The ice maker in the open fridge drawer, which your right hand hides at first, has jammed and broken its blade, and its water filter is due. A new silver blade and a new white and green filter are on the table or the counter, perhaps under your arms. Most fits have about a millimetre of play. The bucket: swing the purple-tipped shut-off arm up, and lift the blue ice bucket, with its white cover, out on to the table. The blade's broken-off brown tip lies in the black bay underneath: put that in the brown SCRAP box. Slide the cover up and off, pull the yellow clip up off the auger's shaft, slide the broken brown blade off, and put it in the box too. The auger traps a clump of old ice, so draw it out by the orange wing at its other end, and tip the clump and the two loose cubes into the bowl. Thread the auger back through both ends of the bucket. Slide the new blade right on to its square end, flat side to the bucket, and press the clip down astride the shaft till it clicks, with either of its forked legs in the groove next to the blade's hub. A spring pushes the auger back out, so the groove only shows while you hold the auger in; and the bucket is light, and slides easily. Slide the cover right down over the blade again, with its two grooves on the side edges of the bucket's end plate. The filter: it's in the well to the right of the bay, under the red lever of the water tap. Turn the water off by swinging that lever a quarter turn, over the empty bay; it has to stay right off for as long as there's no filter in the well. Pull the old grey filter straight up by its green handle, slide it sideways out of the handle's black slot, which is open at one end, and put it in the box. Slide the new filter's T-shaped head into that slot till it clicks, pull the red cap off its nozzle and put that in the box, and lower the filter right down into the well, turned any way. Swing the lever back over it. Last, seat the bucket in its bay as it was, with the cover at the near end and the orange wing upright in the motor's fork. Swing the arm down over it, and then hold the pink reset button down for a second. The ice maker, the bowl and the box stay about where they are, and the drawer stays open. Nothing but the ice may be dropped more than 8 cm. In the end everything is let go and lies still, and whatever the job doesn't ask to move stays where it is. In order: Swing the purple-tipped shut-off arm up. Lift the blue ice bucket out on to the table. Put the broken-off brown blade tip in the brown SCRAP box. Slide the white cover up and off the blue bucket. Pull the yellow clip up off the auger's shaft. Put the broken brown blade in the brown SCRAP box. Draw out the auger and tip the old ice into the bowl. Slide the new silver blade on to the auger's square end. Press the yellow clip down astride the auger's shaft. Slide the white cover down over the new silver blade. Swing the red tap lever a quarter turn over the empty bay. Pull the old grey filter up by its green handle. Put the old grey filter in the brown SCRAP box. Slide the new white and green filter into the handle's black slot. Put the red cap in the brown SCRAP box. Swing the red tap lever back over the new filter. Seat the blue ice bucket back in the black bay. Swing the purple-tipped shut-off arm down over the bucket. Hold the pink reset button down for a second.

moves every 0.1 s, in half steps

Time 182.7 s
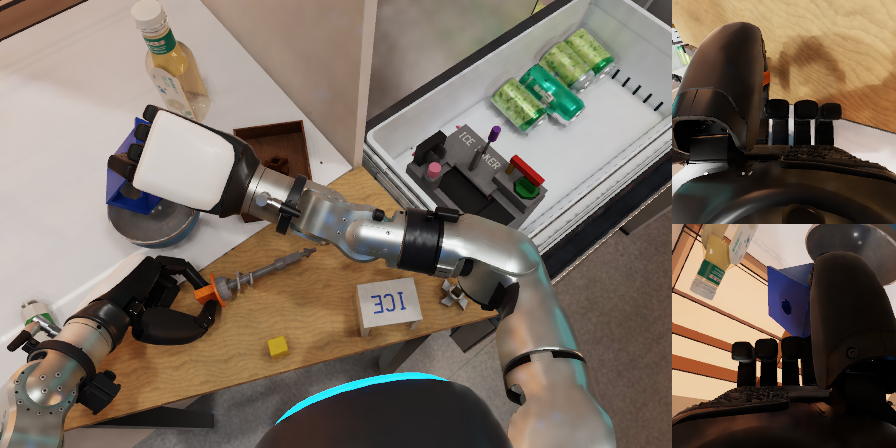C566 R440619321425565513434426490053e538610289 L454646291579557523537486408011e427604213

R497486495559486521490
R496478493557482518490
R494474490558478516490
R493472488556476514490
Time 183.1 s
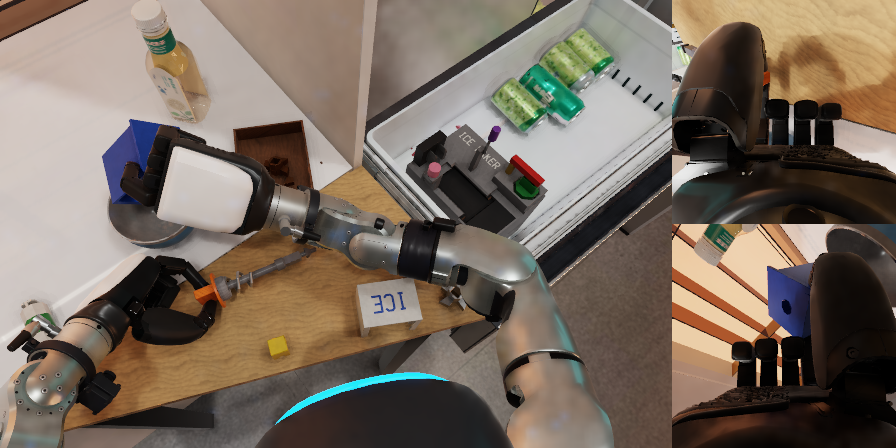C566 R441621321419554524441430460053e538614288 L454646291579557523537486408011e427604213

R493474488554476513490
R495474488553476511490
R496474491553478511490
R495472486555480509490
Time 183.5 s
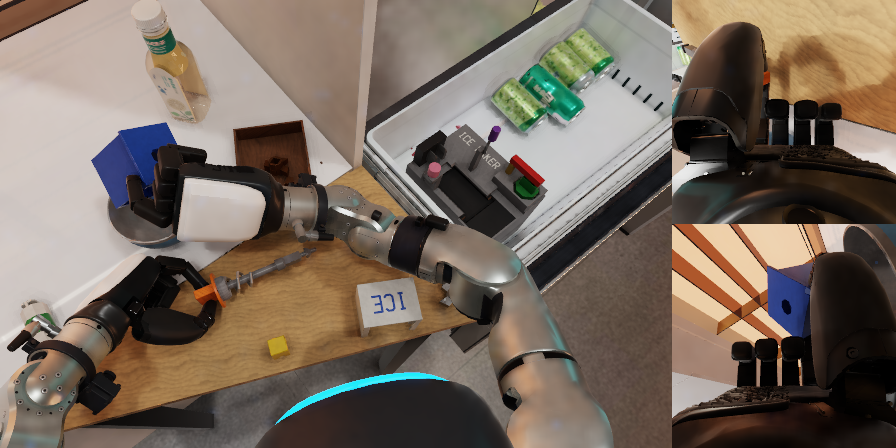C566 R441622319415544527450444434053e535614287 L454646291579557523537486408011e427604213

R497474487555484509490
R498474485558484508490
R498474485558486508490
R498474485558492506490
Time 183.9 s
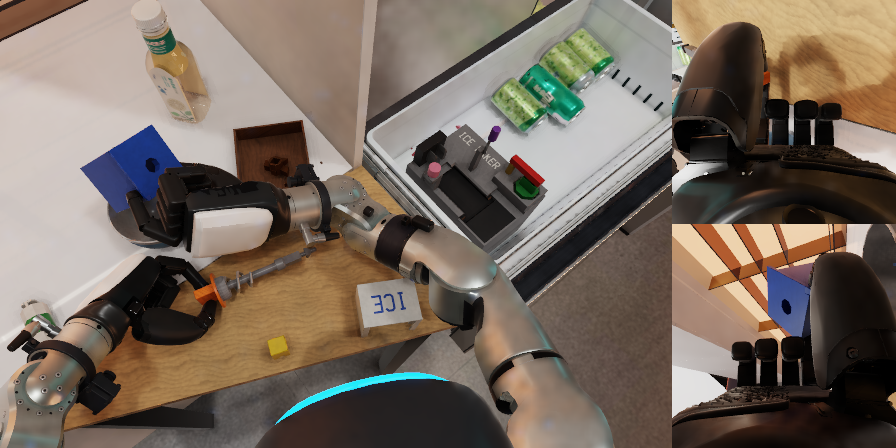C566 R441622317411534532457467416053e530615286 L454646291579557523537486408011e427604213

R498476483557494504490
R497474481557498504490
R493472480559498504490
R492472484540498506490
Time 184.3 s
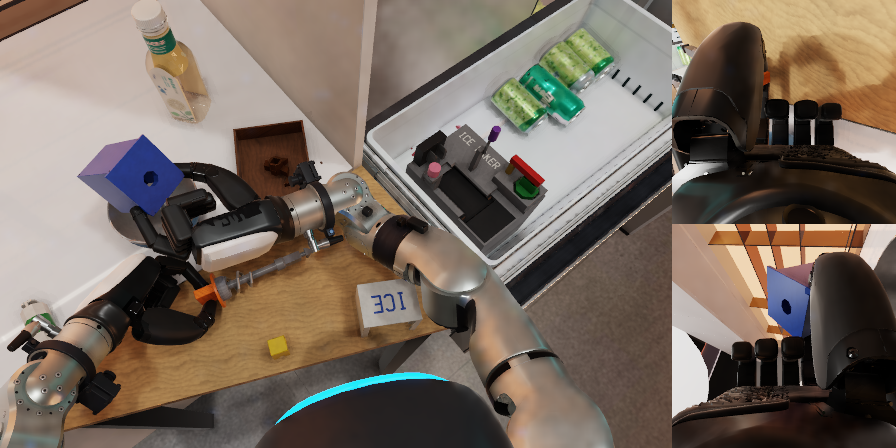C566 R442623314411524539459495409053e528615286 L454646291579557523537486408011e427604213

R493472494521500505490
R495472497507500506490
R494472499504500507490
R493472496502498507490
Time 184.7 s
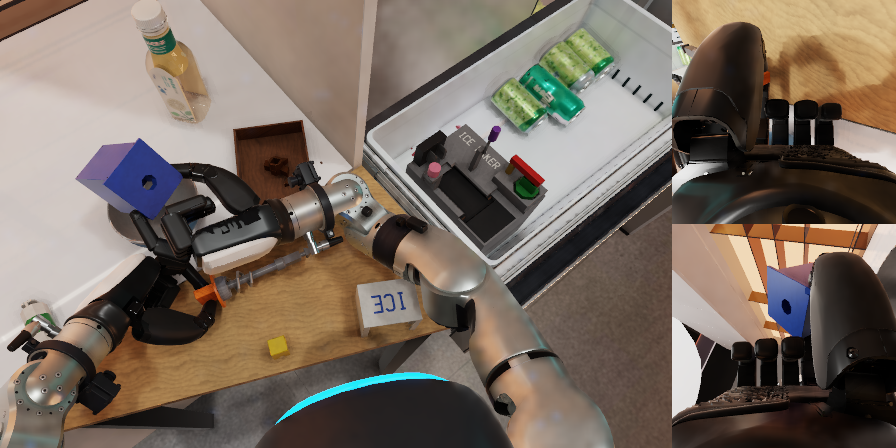C566 R442622313411522540459501409053e528615286 L454646291579557523537486408011e427604213

R492472500502500507490
R496478501501500506490
R498486501
R498492500
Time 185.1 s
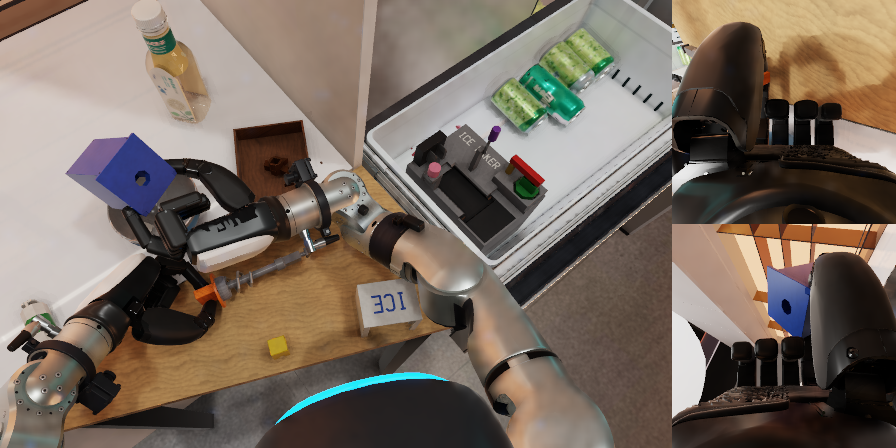C566 R441620313410519540460500409053e527614286 L454646291579557523537486408011e427604213

R500496500
hold
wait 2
R500500508473498502490
R500502516448496502490
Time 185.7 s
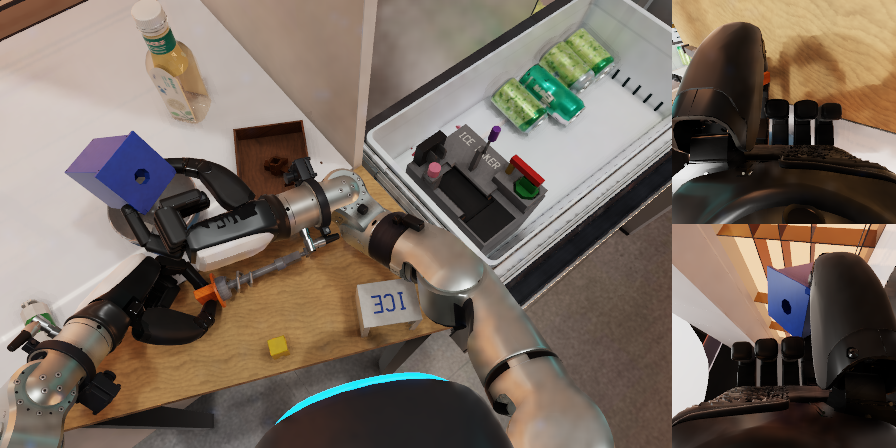C566 R441619314410522538460493409053e527614286 L454646291579557523537486408011e427604213

R499500522427502503490
R499498522423506502490
R497496514424510500490
R494496507424510500490
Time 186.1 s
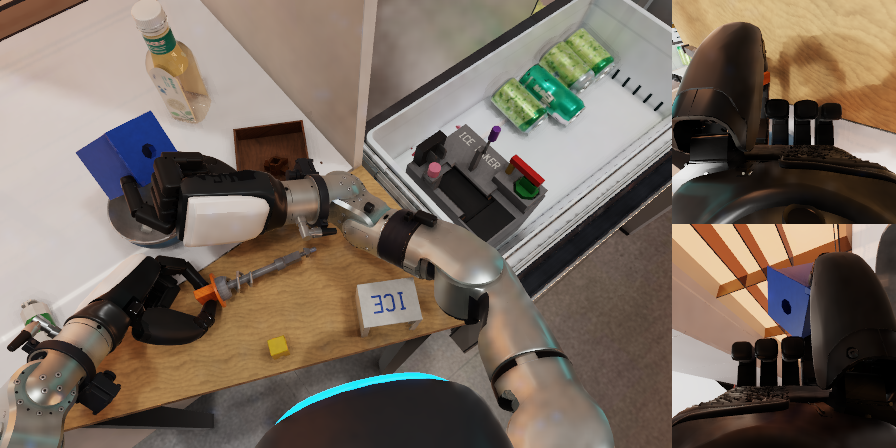C566 R441618319412536532454455423053e532613287 L454646291579557523537486408011e427604213

R494496501426516498490
R493494496428520499490
R495488495429522497490
R494484492431522495490
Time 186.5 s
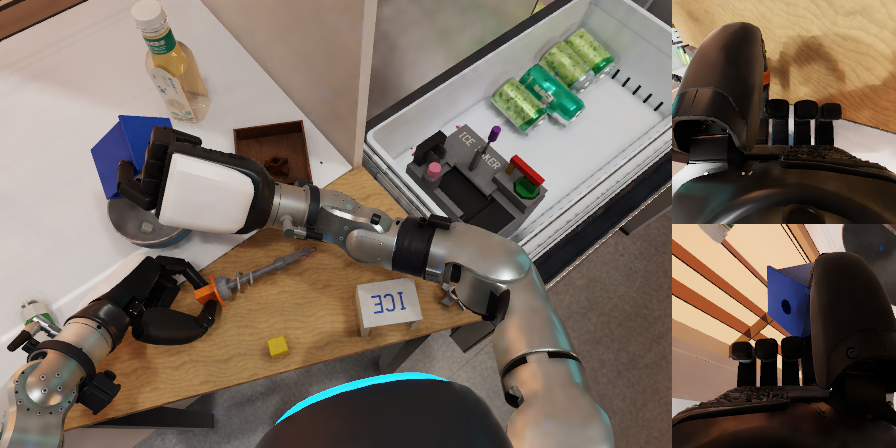C566 R440618321418552525442430458053e537612288 L454646291579557523537486408011e427604213

R492470490432518492490
R489456487433514490490
R485438484435506488490
R486430482435504486490
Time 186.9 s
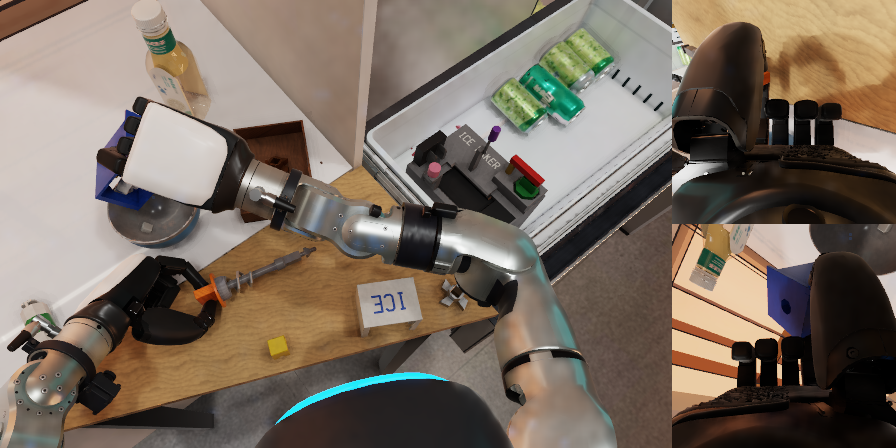C566 R439613321426567508433426497053e537608290 L454646291579557523537486408011e427604213

R511442480436502492490
R540458479438504499490
R577476482444508509490
R594480480451510515490
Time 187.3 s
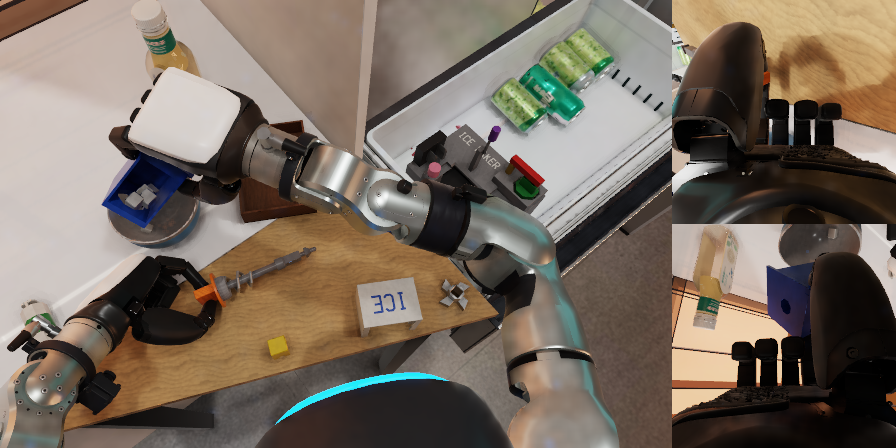C566 R447611318428568485431434529053e541604290 L454646291579557523537486408011e427604213

R604482480454514518490
R603478476456514518490
R603476474458514519490
R604476478459516517490
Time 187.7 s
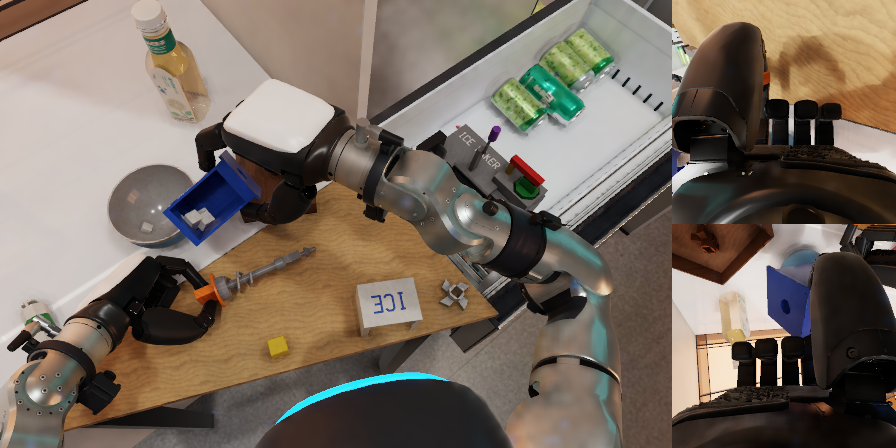C566 R467613315422556472439445557053e557610285 L454646291579557523537486408011e427604213

R605478483459520515490
R604482487458520512490
R606490495459522508490
R606494503459520506490
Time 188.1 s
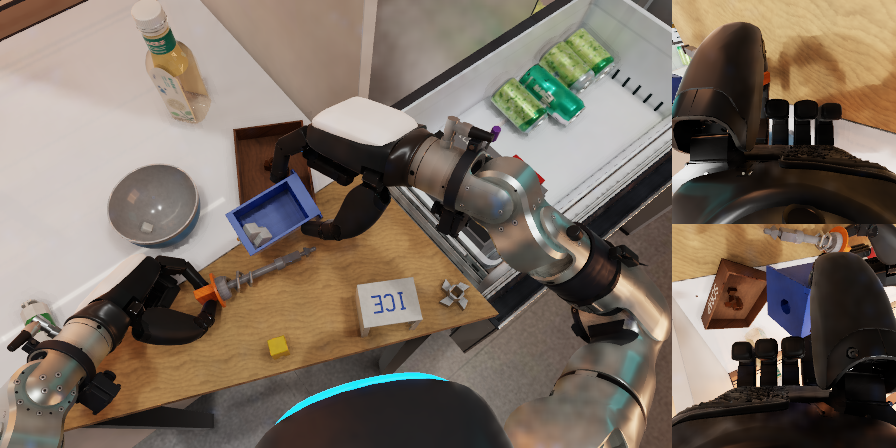C566 R485615312416543466450466580053e569611276 L454646291579557523537486408011e427604213

R605504516463520501490
R603510525466520498490
R598522530471518493490
R594532529473516491490
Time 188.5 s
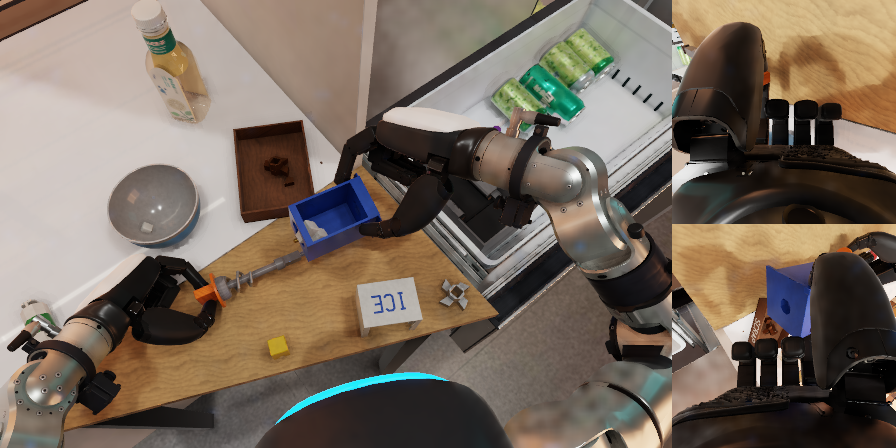C566 R503620314414537465459490591053e575610270 L454646291579557523537486408011e427604213

R574544524482512491490
R557550520489510493490
R530560513499506496490
R512566509505502495490
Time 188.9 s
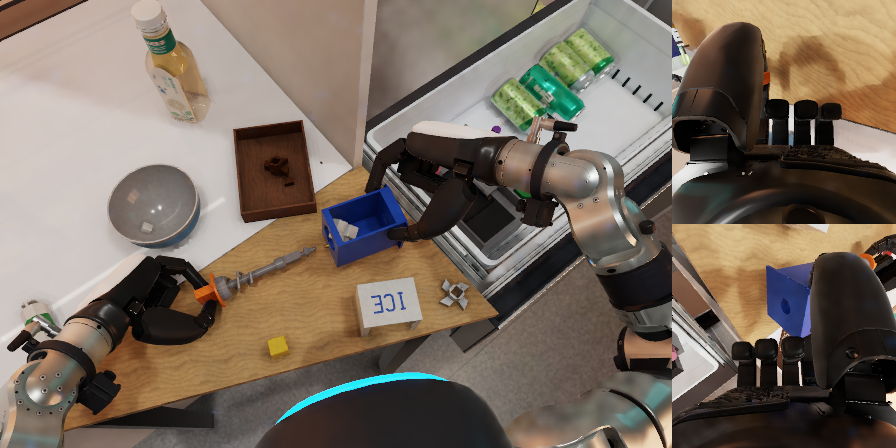C566 R510629316413535465463501593053e576611266 L454646291579557523537486408011e427604213

R499564506509500496490
R497560503507500496490
R501538504507500496490
R505520503507500496490
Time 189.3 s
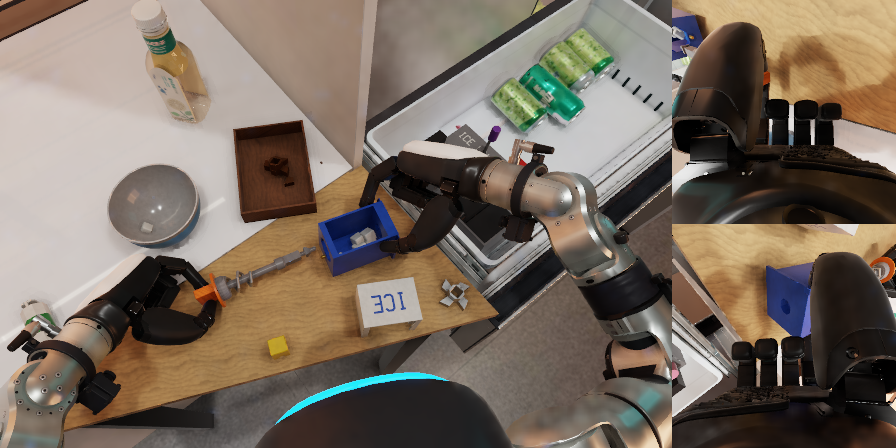C566 R509638316413535466464501593053e576615265 L454646291579557523537486408011e427604213

R507506504509500496490
R505502503507500498490
R505500503507498498490
R505500503507498498490
